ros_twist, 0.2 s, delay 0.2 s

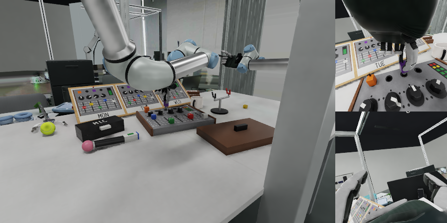R 771 -800 395, 59 71 37, 80 -53 -27, 94, tips 37 78 213, 34 190 206, 11 102 144, -14 105 142, -31 108 141. L 586 -82 95, 0 0 -100, 98 -20 0, 25, tips -29 99 211, -31 138 211, -14 98 148, 10 103 143, 26 109 141. Camera -361 557 398, 78 -54 -31, -57 -82 0

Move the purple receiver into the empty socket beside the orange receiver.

right_twist: {linear: {x: 0.000, y: 0.000, z: 0.000}, angular: {x: 0.00, y: 0.00, z: 0.00}}
right_gripper: {position: 0.094}
right_thumb: {thumb_x: 0.000, thumb_y: 0.000, thumb_z: 0.000}
right_index: {index_x: 0.000, index_y: 0.000, index_z: 0.000}
right_middle: {middle_x: 0.000, middle_y: 0.000, middle_z: 0.000}
right_ring: {ring_x: 0.000, ring_y: 0.000, ring_z: 0.000}
right_little: {little_x: 0.000, little_y: 0.000, little_z: 0.000}
left_twist: {linear: {x: 0.043, y: 0.196, z: 0.030}, angular: {x: 0.00, y: 0.00, z: 0.00}}
left_gripper: {position: 0.000}
left_thumb: {thumb_x: 0.000, thumb_y: 0.000, thumb_z: 0.000}
left_index: {index_x: 0.000, index_y: 0.000, index_z: 0.000}
left_middle: {middle_x: 0.000, middle_y: 0.000, middle_z: 0.000}
left_ring: {ring_x: 0.000, ring_y: 0.000, ring_z: 0.000}
left_little: {little_x: 0.000, little_y: 0.000, little_z: 0.000}
